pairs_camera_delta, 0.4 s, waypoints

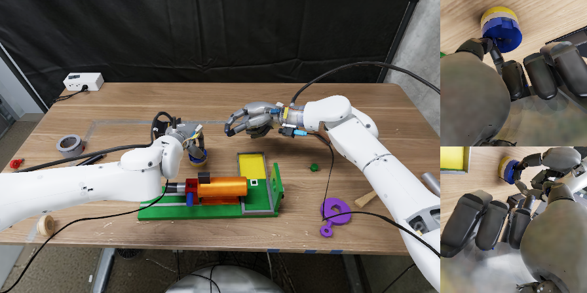R 24 -41 710, -78 63 2, 21 29 -93, 20, tips -54 -150 226, -52 -177 224, -27 -140 130, -8 -146 122, 9 -152 116. L -52 24 782, 18 62 76, -28 -71 65, 0, tips -50 168 211, -53 174 212, -28 152 127, -8 158 118, 9 162 111. Camera 642, -2 -67 -74

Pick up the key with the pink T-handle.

R: position x=+0 y=+0 z=+0 rotation rx=+0.1 ry=-0.1 rz=+0.0 grip=+3 thumb thumb_x=+0 thumb_y=-1 thumb_z=+0 index index_x=+0 index_y=+1 index_z=+0 | L: position x=+5 y=-12 z=-17 rotation rx=-0.1 ry=+0.0 rz=-0.2 index index_x=+0 index_y=-1 index_z=+0 middle middle_x=+0 middle_y=+0 middle_z=+0 ring ring_x=+0 ring_y=+0 ring_z=+0
